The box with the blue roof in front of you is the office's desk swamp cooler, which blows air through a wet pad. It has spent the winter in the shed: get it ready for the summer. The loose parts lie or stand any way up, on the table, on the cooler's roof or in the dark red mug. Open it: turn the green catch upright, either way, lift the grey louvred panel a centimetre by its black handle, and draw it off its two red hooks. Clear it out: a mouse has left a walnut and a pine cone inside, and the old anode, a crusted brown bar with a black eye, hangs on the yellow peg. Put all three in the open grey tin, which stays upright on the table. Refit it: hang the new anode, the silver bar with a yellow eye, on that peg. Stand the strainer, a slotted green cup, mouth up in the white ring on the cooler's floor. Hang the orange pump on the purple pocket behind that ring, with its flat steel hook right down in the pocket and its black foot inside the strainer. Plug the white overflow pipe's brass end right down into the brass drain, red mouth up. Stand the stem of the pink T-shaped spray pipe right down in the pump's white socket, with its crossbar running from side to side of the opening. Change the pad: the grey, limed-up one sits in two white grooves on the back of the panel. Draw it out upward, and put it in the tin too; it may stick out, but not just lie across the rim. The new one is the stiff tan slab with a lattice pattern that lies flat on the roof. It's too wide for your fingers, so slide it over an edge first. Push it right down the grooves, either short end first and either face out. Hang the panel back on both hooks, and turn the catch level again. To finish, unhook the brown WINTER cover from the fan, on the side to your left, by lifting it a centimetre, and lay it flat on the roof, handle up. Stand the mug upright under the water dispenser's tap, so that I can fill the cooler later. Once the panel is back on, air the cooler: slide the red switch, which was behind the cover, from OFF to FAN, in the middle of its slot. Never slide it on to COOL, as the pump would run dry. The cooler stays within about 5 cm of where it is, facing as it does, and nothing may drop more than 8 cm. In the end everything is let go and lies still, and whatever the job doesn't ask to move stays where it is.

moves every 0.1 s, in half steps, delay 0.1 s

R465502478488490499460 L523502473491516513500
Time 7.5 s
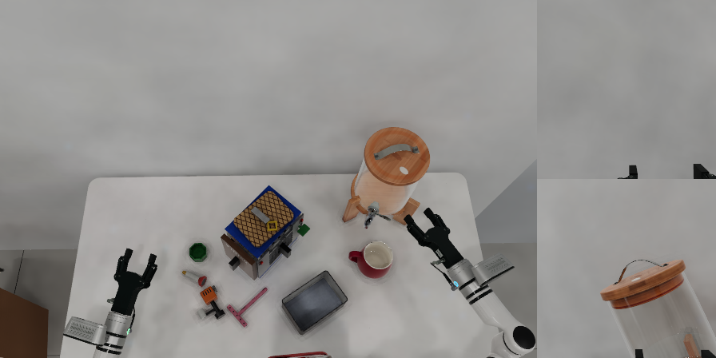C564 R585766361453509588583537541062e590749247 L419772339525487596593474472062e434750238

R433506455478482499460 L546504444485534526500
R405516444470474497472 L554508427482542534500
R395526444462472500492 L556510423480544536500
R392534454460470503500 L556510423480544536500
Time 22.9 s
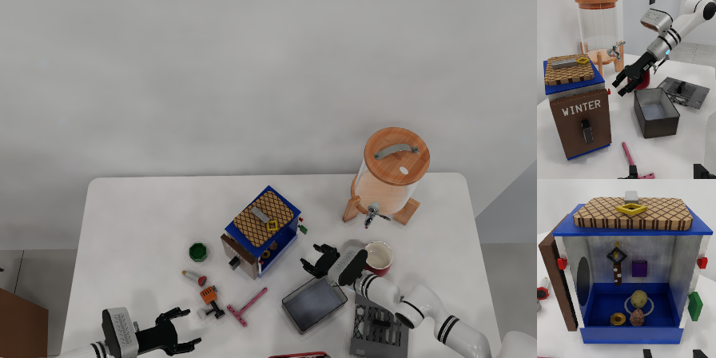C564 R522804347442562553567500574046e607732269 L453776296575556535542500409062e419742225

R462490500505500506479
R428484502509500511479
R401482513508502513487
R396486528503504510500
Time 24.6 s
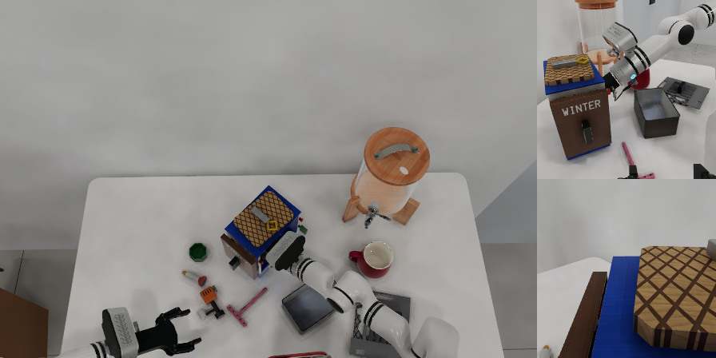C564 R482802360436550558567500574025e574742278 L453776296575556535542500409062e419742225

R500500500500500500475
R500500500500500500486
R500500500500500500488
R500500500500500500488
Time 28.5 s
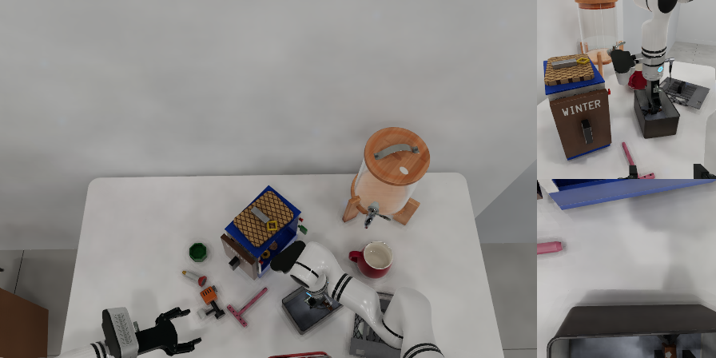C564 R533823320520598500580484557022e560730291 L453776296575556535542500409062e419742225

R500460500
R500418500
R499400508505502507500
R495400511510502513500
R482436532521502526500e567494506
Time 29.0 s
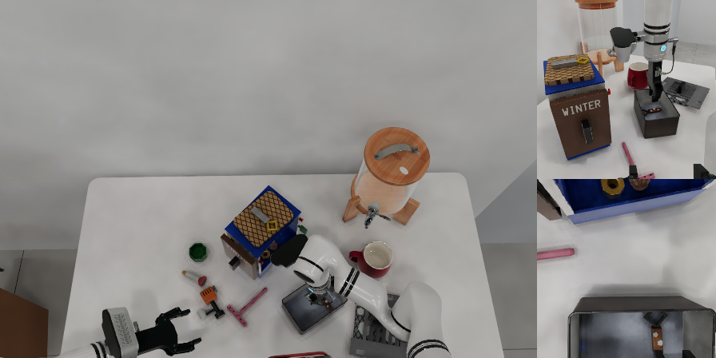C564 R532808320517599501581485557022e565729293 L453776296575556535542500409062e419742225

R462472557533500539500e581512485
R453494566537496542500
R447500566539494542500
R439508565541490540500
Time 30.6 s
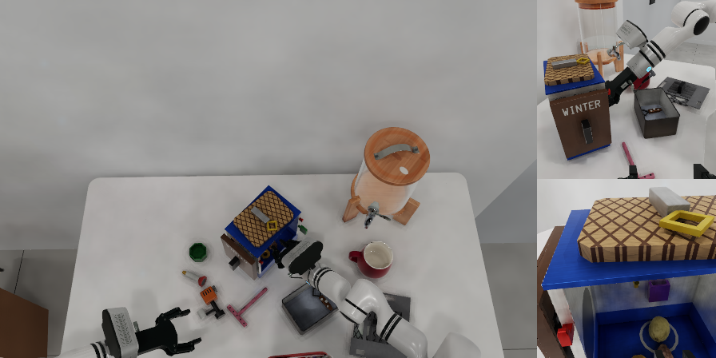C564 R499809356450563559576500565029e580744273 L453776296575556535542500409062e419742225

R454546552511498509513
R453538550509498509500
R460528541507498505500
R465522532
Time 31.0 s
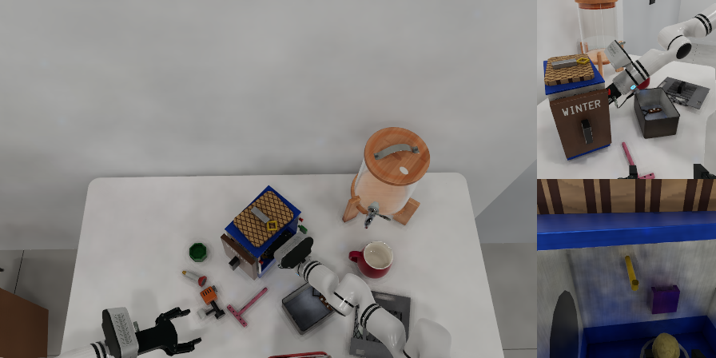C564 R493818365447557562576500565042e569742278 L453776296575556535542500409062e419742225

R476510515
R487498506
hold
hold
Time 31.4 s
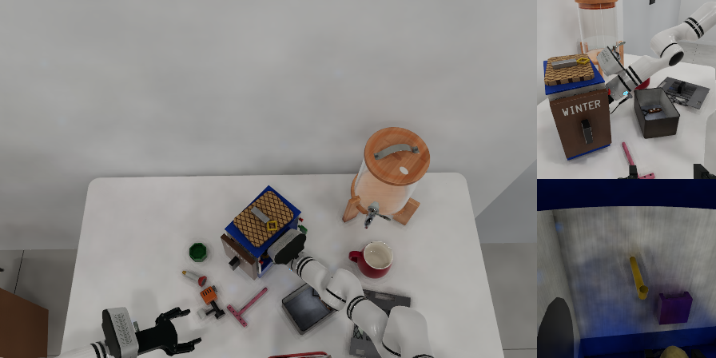C564 R489819368446556563575499566042e560739282 L453776296575556535542500409062e419742225

hold
hold
R500500498498500500460
R500500498500500500460
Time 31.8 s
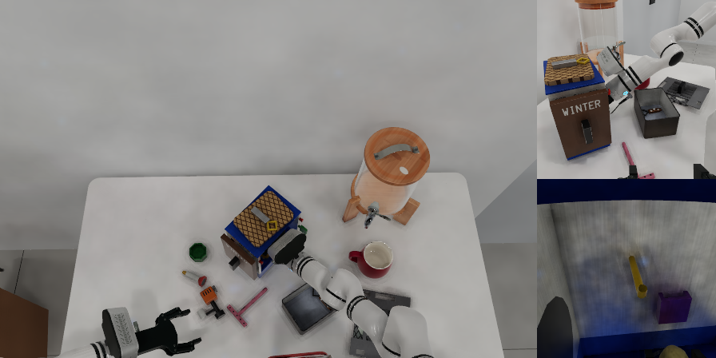C564 R489820368446556563575500566036e560739282 L453776296575556535542500409062e419742225

R502500502500500500470
R504502500498500502471
R500500500500498500471
R507472495
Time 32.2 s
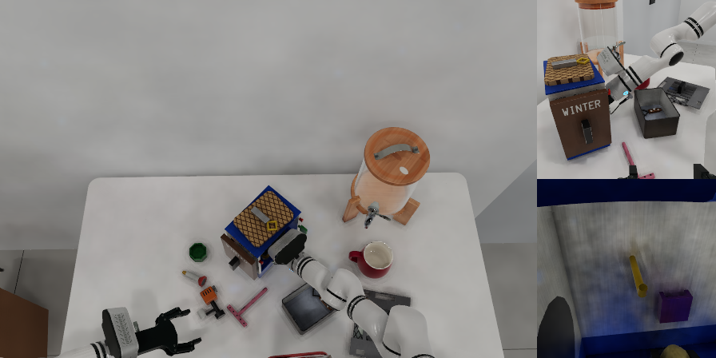C564 R489820368445556562575500566030e563739282 L453776296575556535542500409062e419742225

R515446488
R536442478
R550458466
R564478446
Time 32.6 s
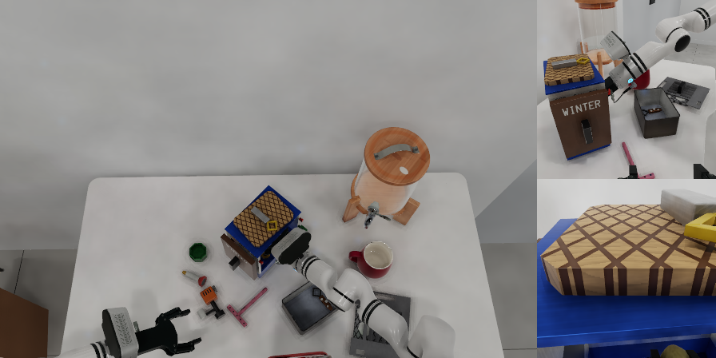C564 R493808363445556562575500567030e576742276 L453776296575556535542500409062e419742225

R575494431
R583506418492500497490e585506430
R581502412488498497490
R560490409469490495490
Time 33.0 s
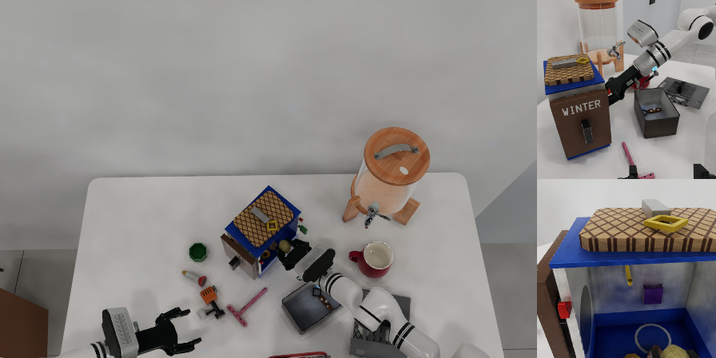C564 R508805350445558560574501567030e593741269 L453776296575556535542500409062e419742225

R543482404452484489490
R527466402450478486490
R522466391450478486490
R523482387450480486490
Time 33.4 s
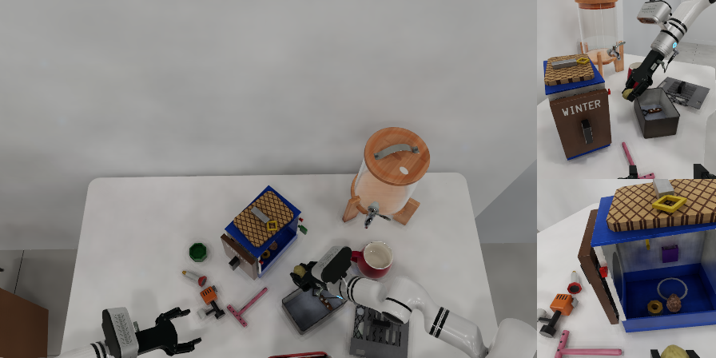C564 R515800328445578529566520573030e606725278 L453776296575556535542500409062e419742225

R524496391450482486490
R519530417454486487490e476482535
R514556446460490488490e459518525
R505572473475498493490
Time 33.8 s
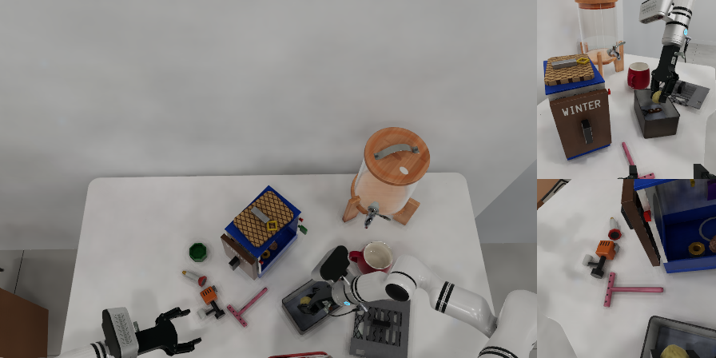C564 R518803312450586500559535573030e606716286 L453776296575556535542500409062e419742225

R499578490490502497490
R501578494
R505572491496504498490
R503542494
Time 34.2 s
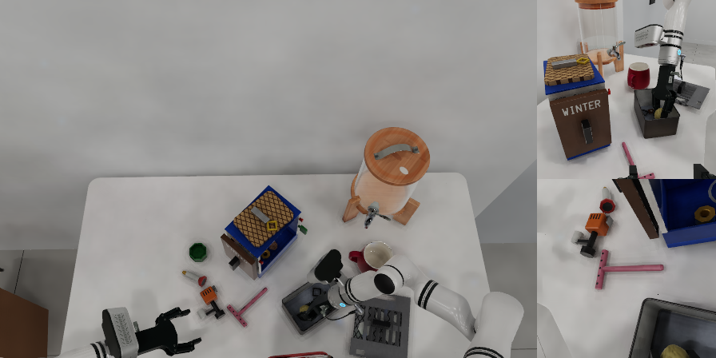C564 R518818311451587494558538572030e599724286 L453776296575556535542500409062e419742225

R503518494
R502504498
R504504498
R504504498
R504504498
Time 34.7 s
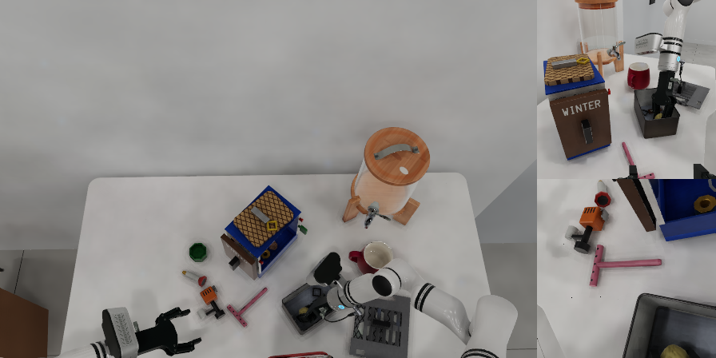C564 R518820310451587493559539571030e598726286 L453776296575556535542500409062e419742225

R504504500
R504502500
hold
hold
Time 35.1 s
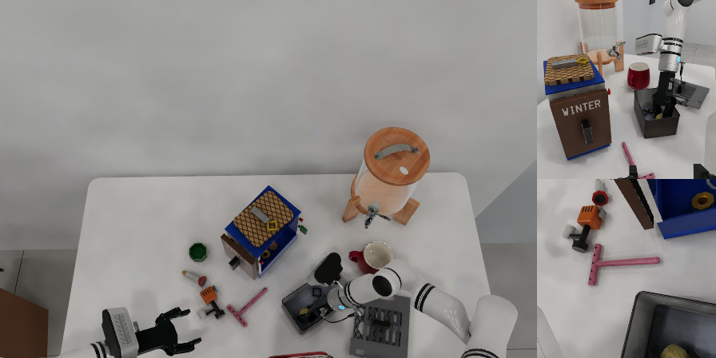C564 R518821310451587493560539570030e598726286 L453776296575556535542500409062e419742225

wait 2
R500500500500500500514
R500500500500500500510
R500500500500500500508
hold
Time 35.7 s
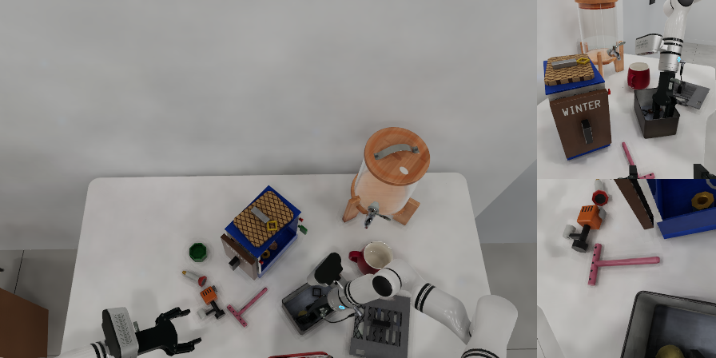C564 R518821310451587493560539570039e598725286 L453776296575556535542500409062e419742225

hold
hold
R500466500
R500430500
R499408506
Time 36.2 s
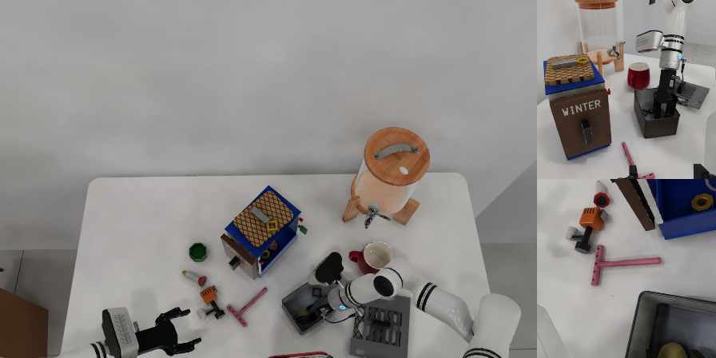C564 R518814309451587492560540569039e600722287 L453776296575556535542500409062e419742225

R499404510504496502500
R486432556522498498500
R475464599536502494500
R467488616542502495500e464506520
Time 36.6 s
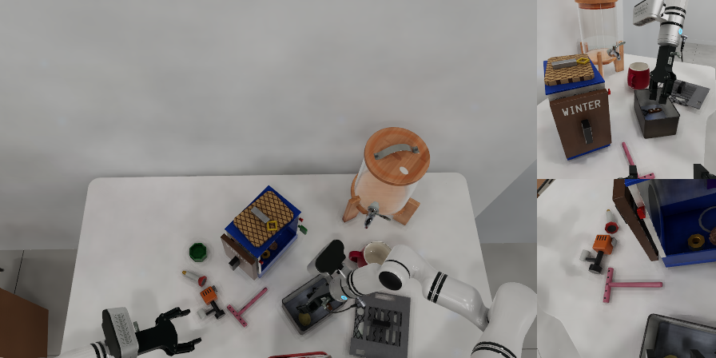C564 R516801320453588504562529573039e601715291 L453776296575556535542500409062e419742225

R466504613538502494500e457524515
R464514607536504496500
R458516605534506498500
R464516577526506497500
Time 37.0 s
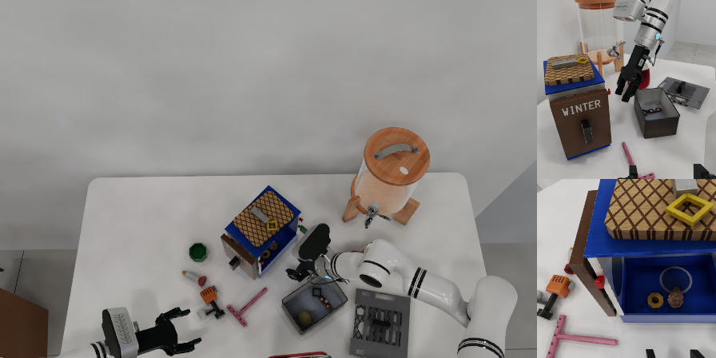C564 R510803343457585529565507576039e593719293 L453776296575556535542500409062e419742225

R470514556520506498500
R481508526510502499500
R493504507
hold
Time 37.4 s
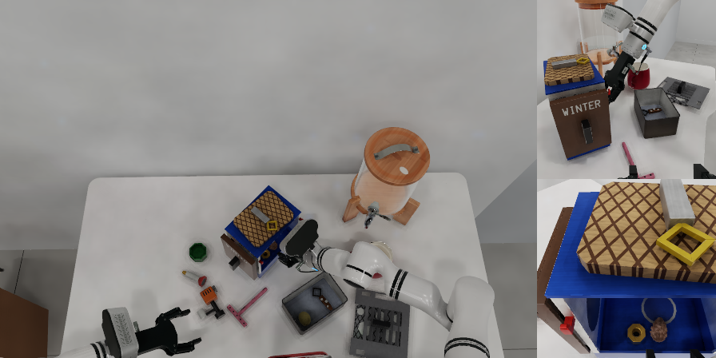C564 R506804350459583537567500574039e587722294 L453776296575556535542500409062e419742225

hold
hold
R481528514505502506500
R463556530509504511500
R461568529507506511500
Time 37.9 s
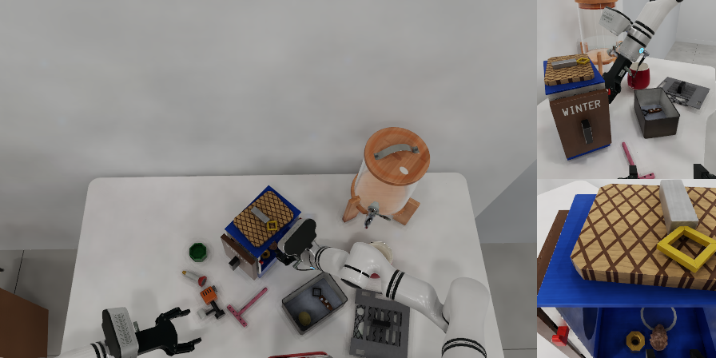C564 R503809354456580541568500574039e583725293 L453776296575556535542500409062e419742225

R465562526507506509500
R470548523505502506500
R474538519
R500500500
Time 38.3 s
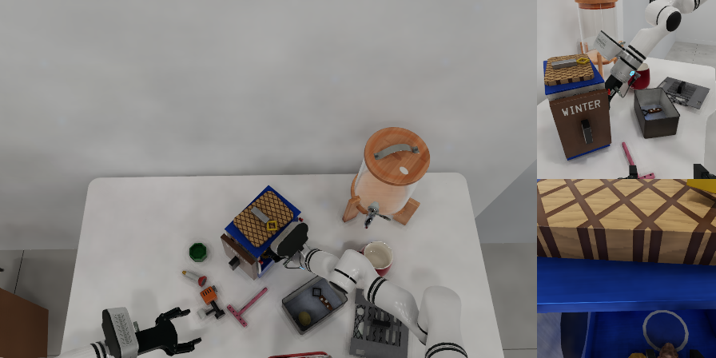C564 R497817359453576545569500573039e576730291 L453776296575556535542500409062e419742225

R500500500500500500500
hold
R498504502
hold
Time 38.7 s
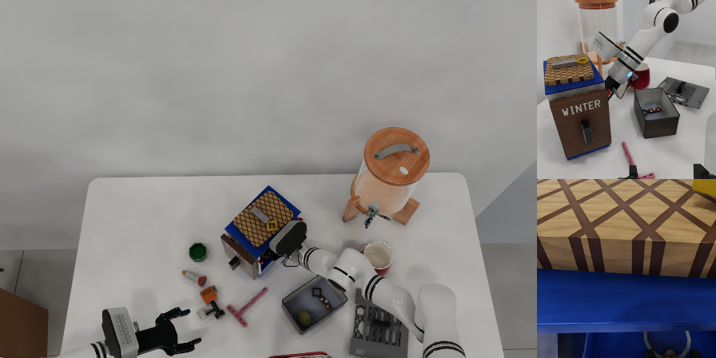C564 R496817360452575545569500573039e574730292 L453776296575556535542500409062e419742225

hold
R504500502
R507496505
R509498509
R509498511
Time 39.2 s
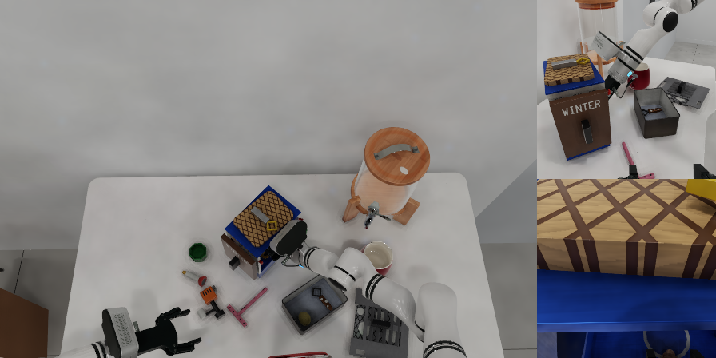C564 R497817360452575545568500573039e574729292 L453776296575556535542500409062e419742225

R505500507
R502498504
R502504502
R500510500
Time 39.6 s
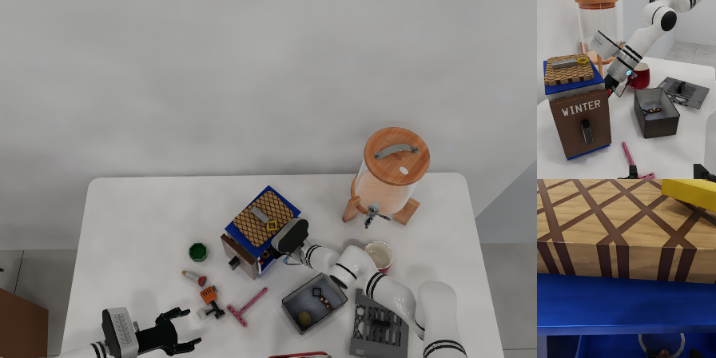C564 R497817361452575545568500573039e574729293 L453776296575556535542500409062e419742225

R502512500
R498510500
R500512500
R500508500
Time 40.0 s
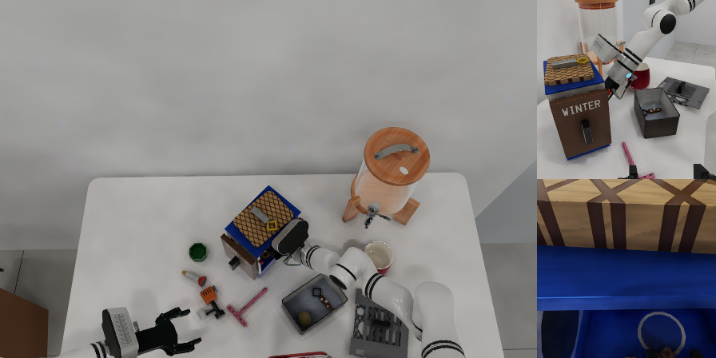C564 R498820361452575545568500573039e573729293 L453776296575556535542500409062e419742225

hold
hold
hold
hold
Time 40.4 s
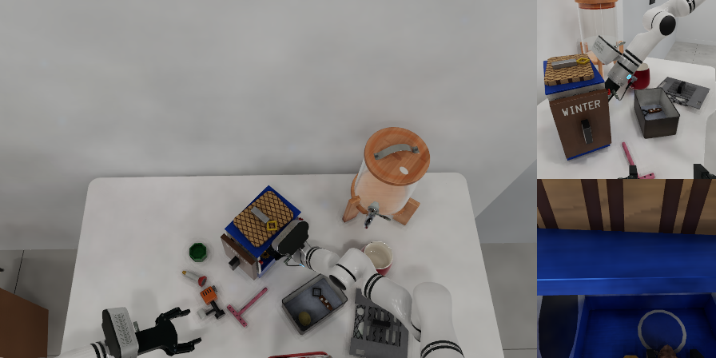C564 R498820361452575545569500573039e573729292 L453776296575556535542500409062e419742225

R498500500500500500461
R500500500500500500461
R500498500500500500475
R500498500500500500479
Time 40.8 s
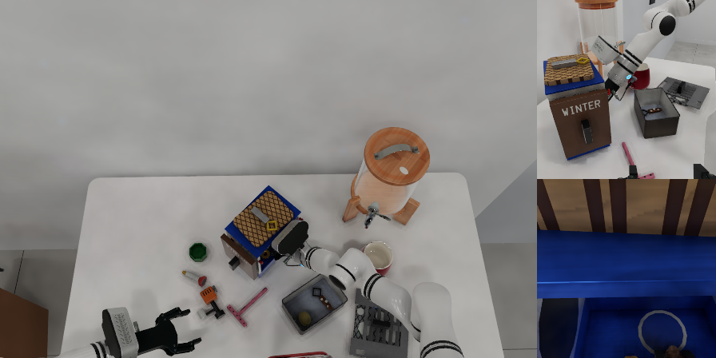C564 R497820361452575545568500573022e572729292 L453776296575556535542500409062e419742225

R502500500500500500479
R502500502500500500479
R500474500
R502448500
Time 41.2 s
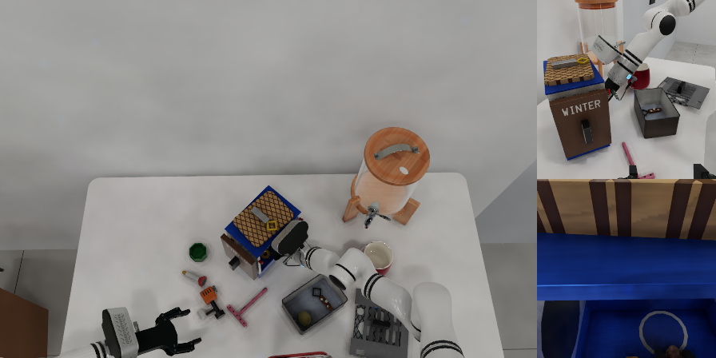C564 R497818360452576545569501572022e575729293 L453776296575556535542500409062e419742225

R511438493
R528448479
R551470456
R565484438
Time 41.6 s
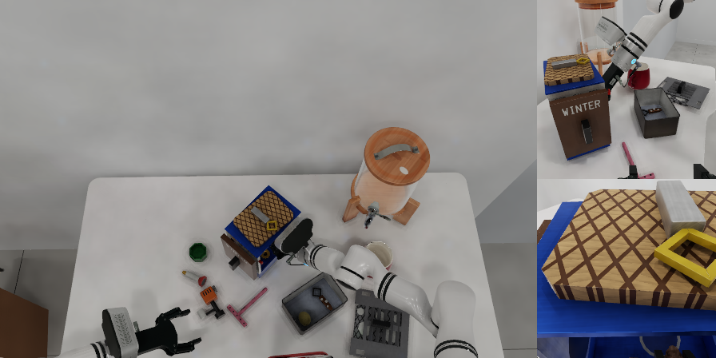C564 R501807356451575545568500573022e585727291 L453776296575556535542500409062e419742225

R578486423487508489490
R577474417478516482490
R566462412473520475490e516492498
R566466404466522470490e488490515
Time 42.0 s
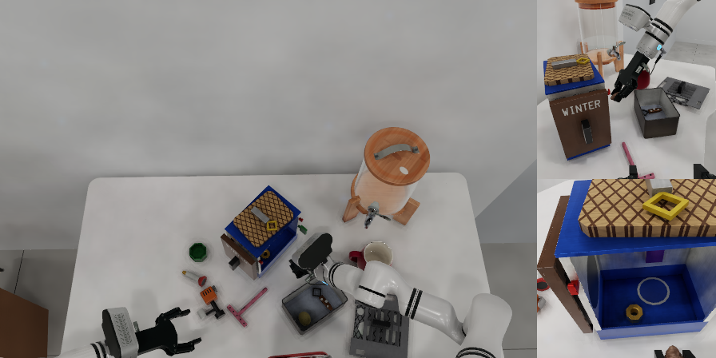C564 R517803339465586538576502565022e594726288 L453776296575556535542500409062e419742225

R553478395464522470490
R546488392466522470490
R528524414475518477490
R514552444482514484490
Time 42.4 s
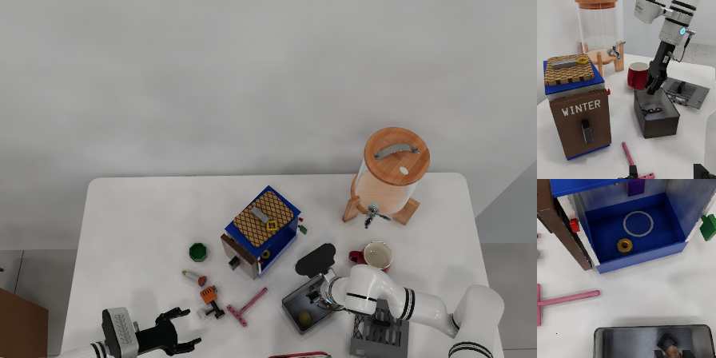C564 R527802319488597521586499551022e589726290 L453776296575556535542500409062e419742225

R507572469489508491490
R501574490
R502570496e491536471
R502562496e491534471
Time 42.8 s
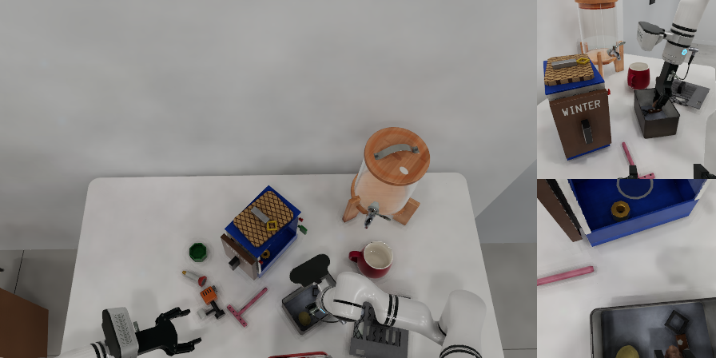C564 R528816316493598517588498548022e585731288 L453776296575556535542500409062e419742225

R499536494
R497512494
hold
hold
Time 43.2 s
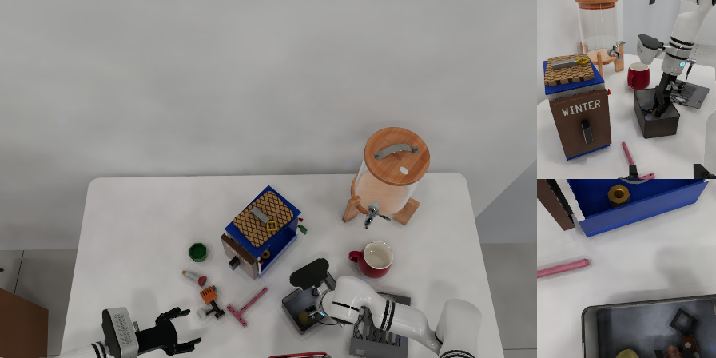C564 R528821316493598516588498548022e585734285 L453776296575556535542500409062e419742225

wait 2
R500500498500498500514
R500500500500498500510
R500500500500500500508
hold
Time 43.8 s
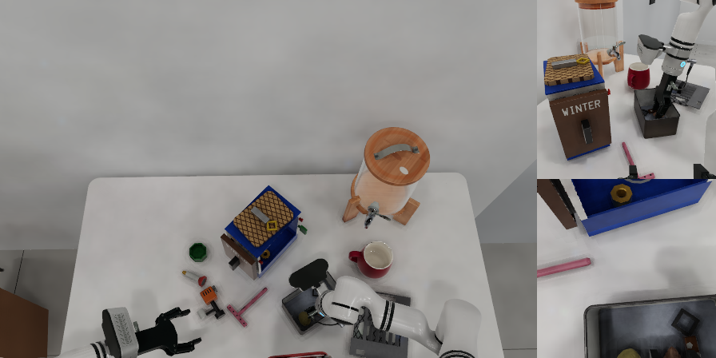C564 R528821315493598516587498548031e585734285 L453776296575556535542500409062e419742225

hold
hold
R502462500
R500426500
R489402513498510504500
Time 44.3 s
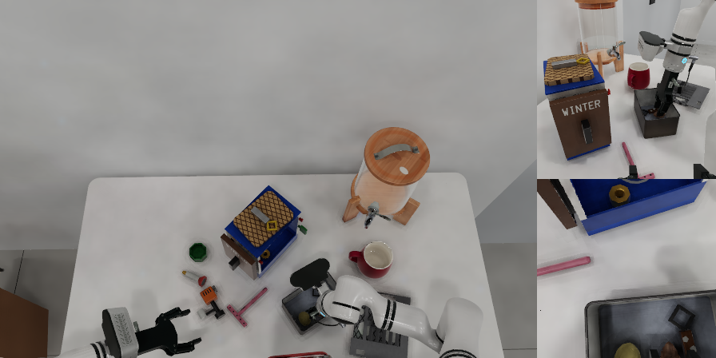C564 R528814315493599516588498548032e585732287 L453776296575556535542500409062e419742225

R486398518497524506500
R474412533492550515500
R463430543484570522500
R461440549483578524500e463502508
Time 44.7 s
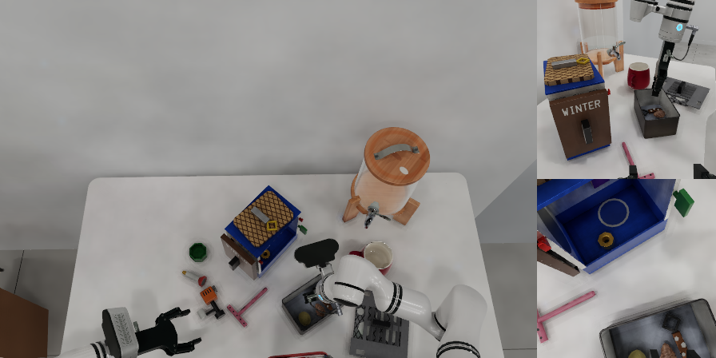C564 R525798319490599513597507521032e582727292 L453776296575556535542500409062e419742225

R457440545483578526500e461502508
R457442543483580526500
R457442545483578524500
R457442547483578524500
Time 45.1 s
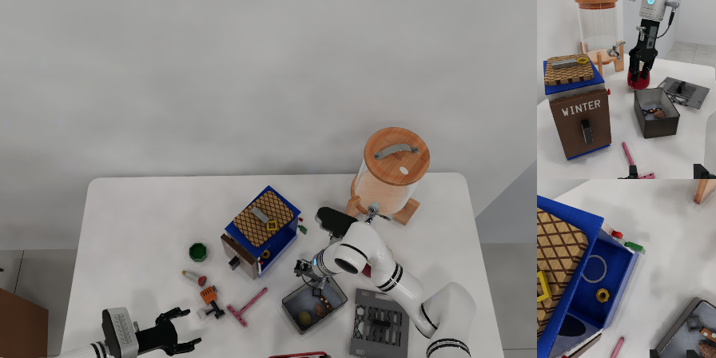C564 R517787329478597509589524461032e576726294 L453776296575556535542500409062e419742225

R459440547483578526500
R459440547483578526500
R459440547483578524500
R457440545485578524500
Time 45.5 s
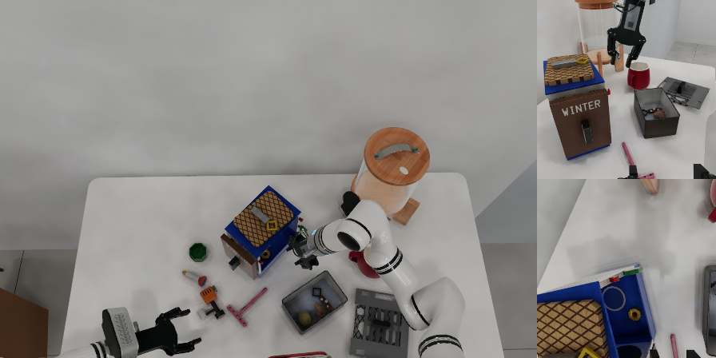C564 R508774340467593514539527412032e568723297 L453776296575556535542500409062e419742225

R457440545485576524500
R459442545485576524500
R459440547483578524500
R459440543483576524500
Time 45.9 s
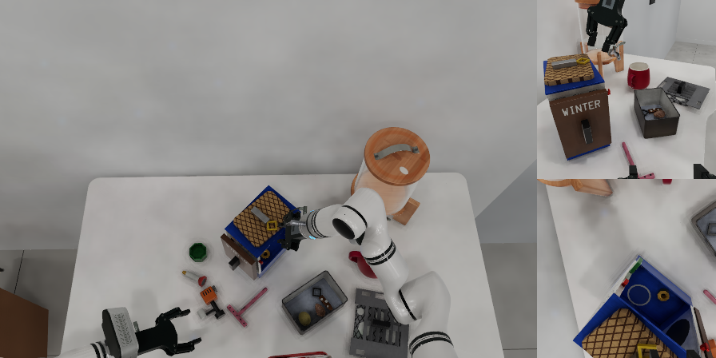C564 R501762350462589524477516404032e560719299 L453776296575556535542500409062e419742225

R459440543485574524500
R464452534488560519500
R469460528492546515500
R483478514497522506500
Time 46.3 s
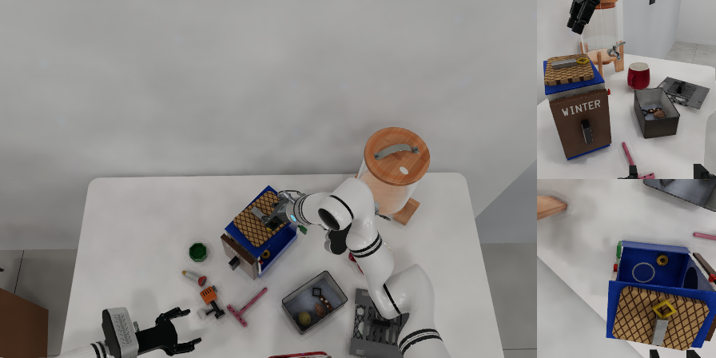C564 R495753357463587533435501424032e553714300 L453776296575556535542500409062e419742225

R491490505
R498500500
hold
hold
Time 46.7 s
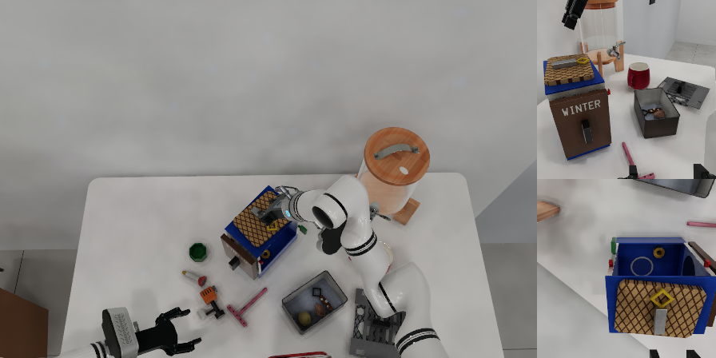C564 R494752358463587534433501425032e551713300 L453776296575556535542500409062e419742225

R491534507500500500494
R481570512500500500494
R483586510
R483580512
R483562514
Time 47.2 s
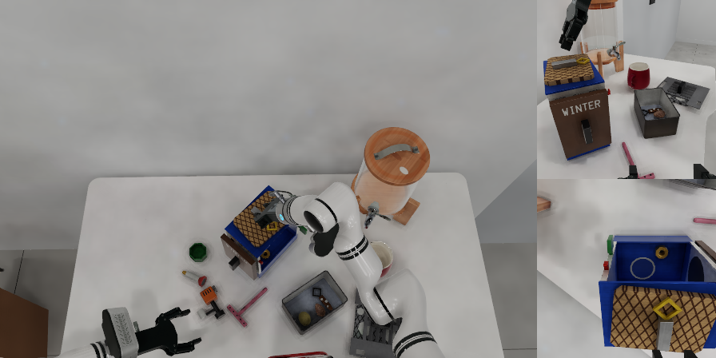C564 R490765361463586534434501425026e551717298 L453776296575556535542500409062e419742225

R485550512e502500502
R491524509e507496505
R500508504
hold
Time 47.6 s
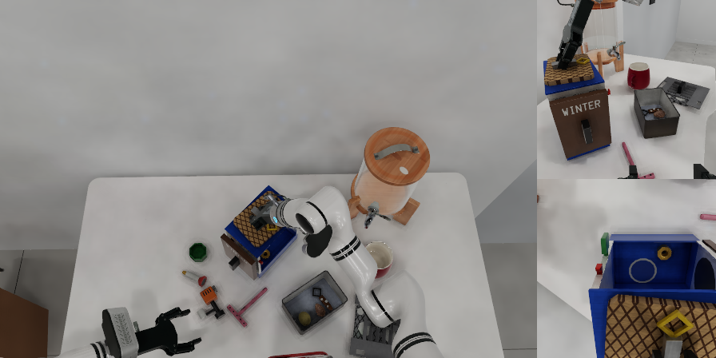C564 R488772362463587534433500425026e550718297 L453776296575556535542500409062e419742225

hold
hold
R500500500500500500474
R500500500500500500474
R500500500500500500485
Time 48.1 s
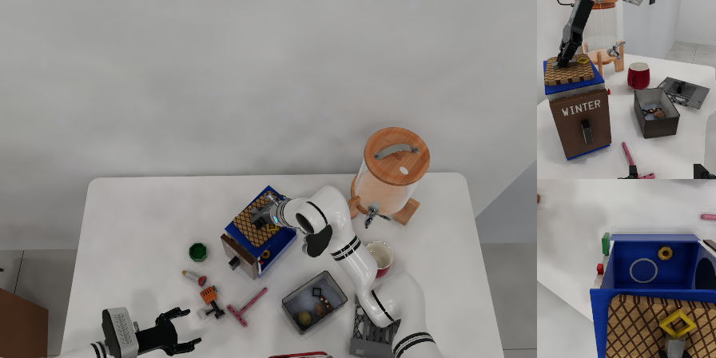C564 R488772362463587534434501425015e551718298 L453776296575556535542500409062e419742225

R500500500500500500485
R500500500500500500485
R507472495507484495490 L500500502
R515446488517468490490 L500500504
R526452481530450482490
R535476472540436477490
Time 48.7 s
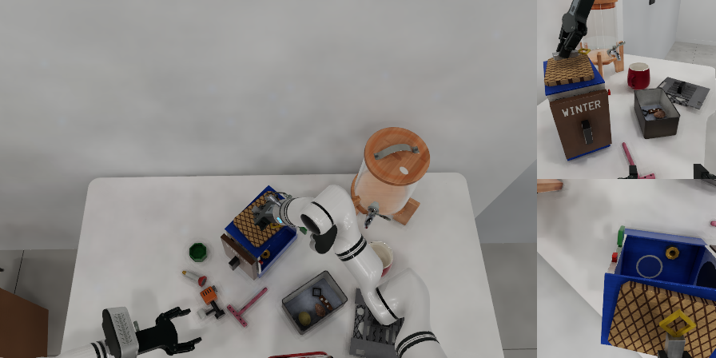C564 R490765361462585535448512415015e554718298 L453776296575556535542501409062e419742225

R541494467541434473490
R541498467543434473490e579528489
R537502468545436473490e583526485
R537506472547438472490
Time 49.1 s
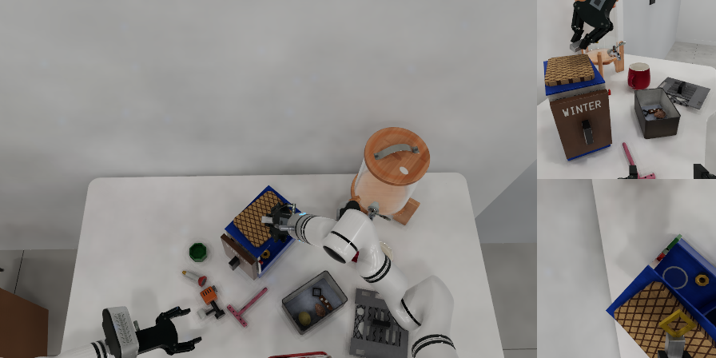C564 R497762353458580543505549413015e569725295 L453776297575556535542500409062e419742225

R533512470549440470490
R533516472549440470490
R529524473549442470490
R530526477551444470490
